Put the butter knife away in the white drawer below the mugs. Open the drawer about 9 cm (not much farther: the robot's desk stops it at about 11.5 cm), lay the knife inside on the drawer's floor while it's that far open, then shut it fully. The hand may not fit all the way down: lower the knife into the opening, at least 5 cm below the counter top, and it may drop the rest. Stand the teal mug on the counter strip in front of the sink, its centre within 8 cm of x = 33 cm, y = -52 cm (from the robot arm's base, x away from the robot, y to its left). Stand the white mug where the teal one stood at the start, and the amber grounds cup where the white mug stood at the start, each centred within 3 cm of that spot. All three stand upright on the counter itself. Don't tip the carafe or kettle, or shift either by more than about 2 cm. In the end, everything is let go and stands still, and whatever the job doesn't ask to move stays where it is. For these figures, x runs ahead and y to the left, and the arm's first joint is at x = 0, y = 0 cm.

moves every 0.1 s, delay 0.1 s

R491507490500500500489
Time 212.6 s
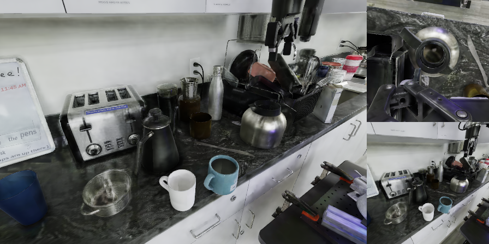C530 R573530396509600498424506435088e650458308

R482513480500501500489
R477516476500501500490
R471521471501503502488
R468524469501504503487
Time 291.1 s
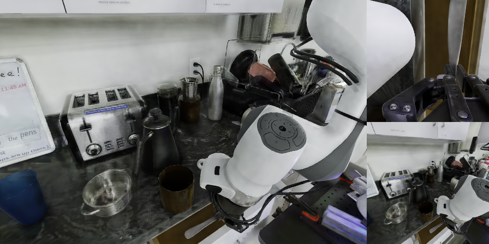C530 R519620326486596524550528418011e598469337

R489513493497499499490
R490513494497499499490
R492513494497499499490
R495512495
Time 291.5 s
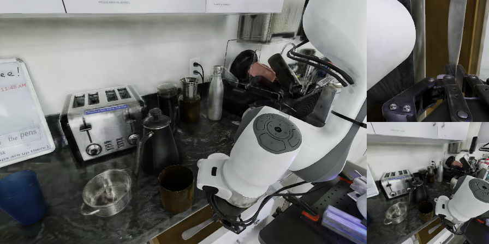C530 R517621325486596523550528418011e596470338

R498509497
R500504498
hold
R501496501
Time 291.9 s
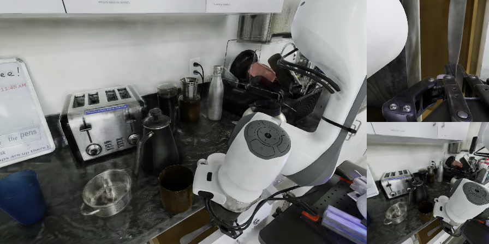C530 R516625324487597521550525417011e593473340

R501495501
R501495502
R502495502
R502495502
R502495502
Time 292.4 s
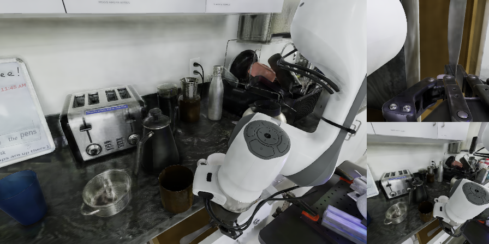C530 R516625324487597521551525417011e593473340

R502496502
R502496502
R503498501
R504499501
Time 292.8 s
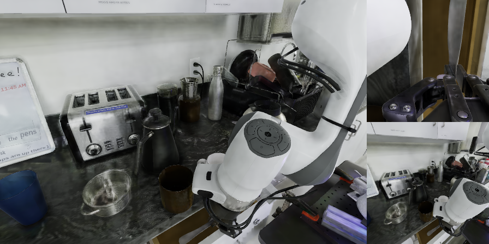C530 R516624324486597521551525418011e593472339

R505500500
R504500500
R503500500
hold
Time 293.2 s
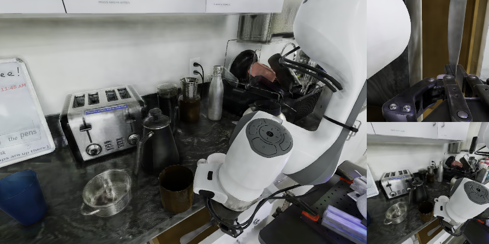C530 R516624324486597521551526418011e594472339

hold
hold
R500500500500501500514
R500500500500501500508
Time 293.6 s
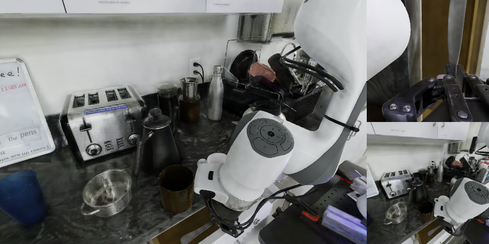C530 R517624324486597522551526418011e594472339

R500500500500501500508
hold
hold
hold
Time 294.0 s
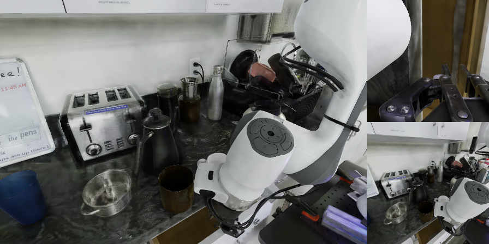C530 R517624324486597522551526418019e594472339

hold
hold
R503483495
R506465490
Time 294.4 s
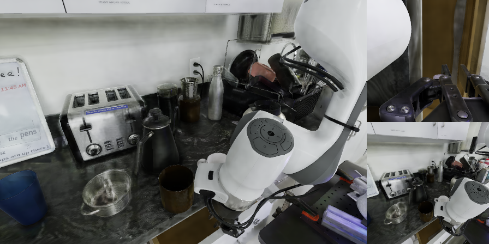C530 R517623324486597522551526418019e595471338

R513462479506500503488
R521464472512499506488
R528474468515499507489
R527491467518499509493
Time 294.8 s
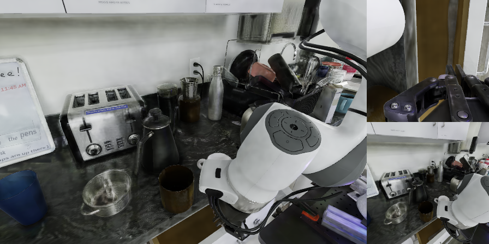C530 R519615318483595526549531418007e601467333

R523505469519499511493
R513523478516500510493
R505538485513500509500
R499548490510499506500
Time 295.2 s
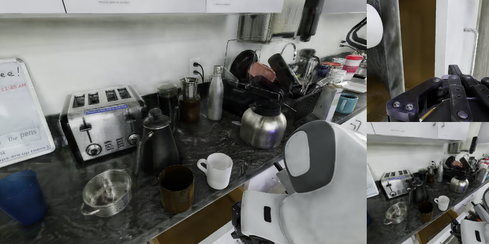C530 R527614310473586544544551427000e603465324

R491548500507500503500
R483543507505500502500
R475531514504500502500
R472522518504500502500
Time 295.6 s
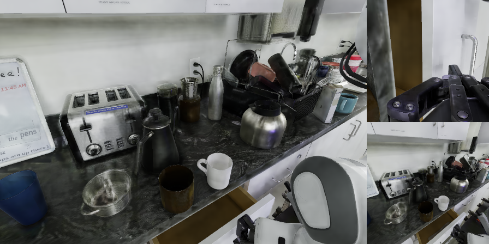C530 R529623311469580551541560432000e594470323

R470515524505499503500
R467512530506499504500
R469510529506499504500
R467510534506500504500
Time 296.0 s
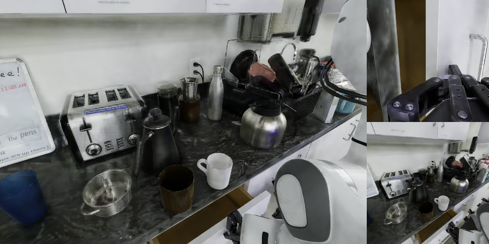C530 R524625318467577554540564434000e590473325

R467510533506500504500
R469510531505500504500
R471510528504500503500
R473510524503500502500
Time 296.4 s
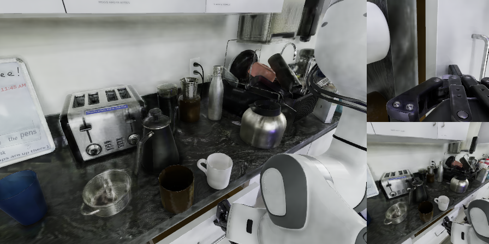C530 R518625326465573558538568437000e588475326

R476510520503499502500
R478510517
R480511515
R481511514
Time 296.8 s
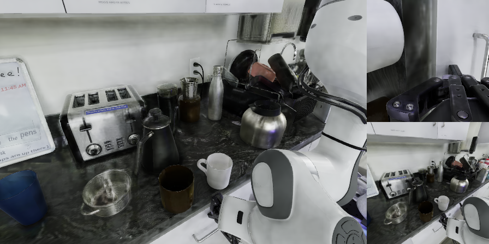C530 R515625331464572559537570438000e587475328

R481511514
R481511514
R481511514
R482511511
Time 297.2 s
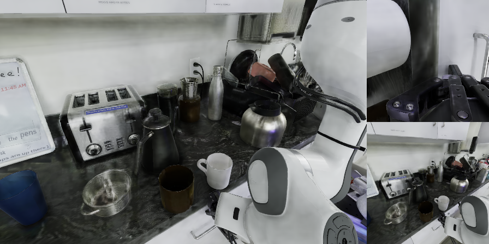C530 R514625333463571560536570439000e587476328

R484511509
R484511509
R484511509
R484511509
R484511509
R484511509
R484511509
R493504499501499500514
R502497489501499499505
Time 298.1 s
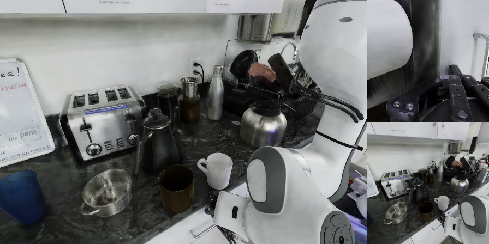C530 R513625334463571560536570439001e587476329

R506493484
R516478475499500498523
R527466465497500497531
R530458462495499495540
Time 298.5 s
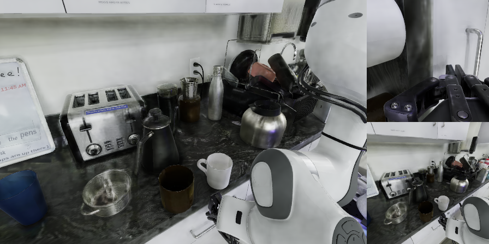C530 R515624328464572559536569437014e589474327

R528454464494498495540
R523459473495498495540
R519466480495498496540
R513480488497498496529
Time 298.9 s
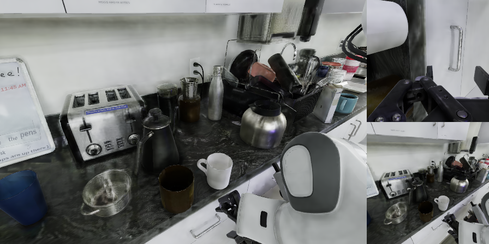C530 R522612318466577555538564434065e601466323

R509491494498498497515
R505499497498499497500
R504503497498499496500
R502504496498499496500
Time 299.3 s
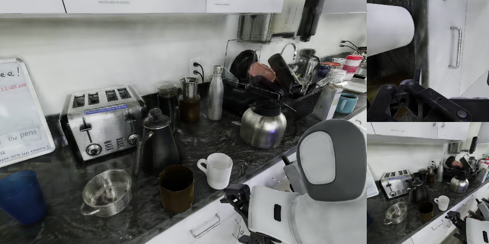C530 R524607316466577554539564434087e608463321

R501503496498499497500
R500502496498499498500
R499502497
R499501498
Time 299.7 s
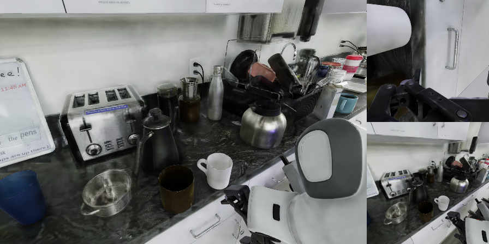C530 R525608316467578553541562433087e608463322

hold
hold
hold
hold
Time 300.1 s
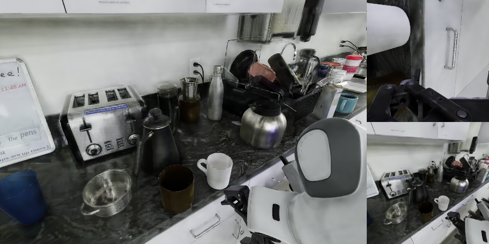C530 R525608316467579552541561433087e608463322

hold
hold
hold
hold
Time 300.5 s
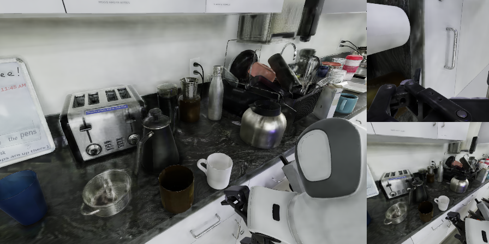C530 R525608316467579552541561433087e608463322

hold
hold
hold
hold
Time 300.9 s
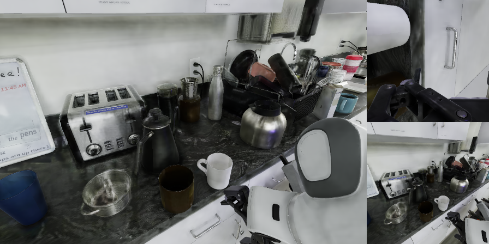C530 R525608315467579552541561433087e608463322

hold
hold
hold
hold
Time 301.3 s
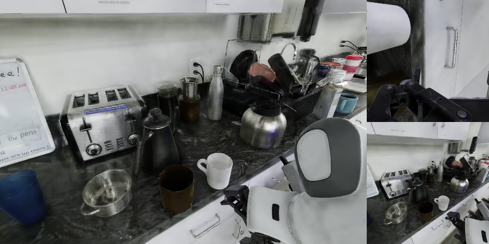C530 R525608315467579552541561433087e608463322

done
